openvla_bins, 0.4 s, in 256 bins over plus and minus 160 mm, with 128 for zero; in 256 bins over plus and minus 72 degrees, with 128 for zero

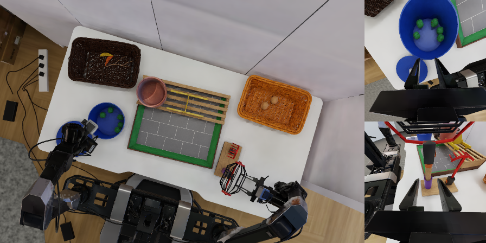R 245 248 1283, -87 -42 26, 45 -89 4, 46. L -374 53 1278, 20 -31 93, 79 61 4, 39. Camera 1415, 0 -4 -100

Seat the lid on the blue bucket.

128 128 128 128 128 128 120 56 146 153 114 120 136 104
